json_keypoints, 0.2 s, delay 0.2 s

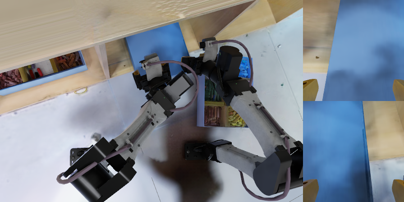R 379 -143 100, 64 28 -72, 24 -96 -16, 75. L 328 37 102, 75 18 -64, 35 -93 14, 76. Camera 137 154 784, 10 -18 -98, -2 -98 18
{"right": {"points": [302.8, -175.8, 186.0, 368.3, -97.2, 107.3, 390.7, -188.3, 92.3]}, "left": {"points": [239.0, 15.6, 178.5, 345.1, -6.9, 108.4, 311.7, 81.7, 94.7]}}

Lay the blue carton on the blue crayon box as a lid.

{"right": {"points": [328.9, -161.3, 188.2, 396.5, -84.6, 109.1, 416.1, -177.6, 94.2]}, "left": {"points": [260.3, 32.8, 179.3, 365.3, 9.6, 107.6, 332.9, 98.9, 95.3]}}
